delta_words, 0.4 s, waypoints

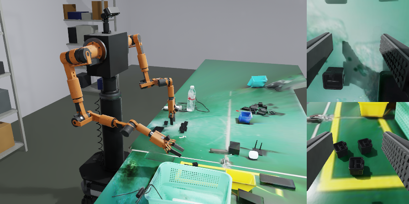R 157 804 1366, 86 41 -31, -34 -1 -94, 55. L 150 866 1922, 8 100 -2, -31 0 -95, 55. Camera 909, 0 34 94, 100 0 0

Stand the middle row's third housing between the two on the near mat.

R left 1 down 3 away 1 tipaway 1 open 1 L right 42 up 7 near 50 tipnear 1 tipright 3 open 2
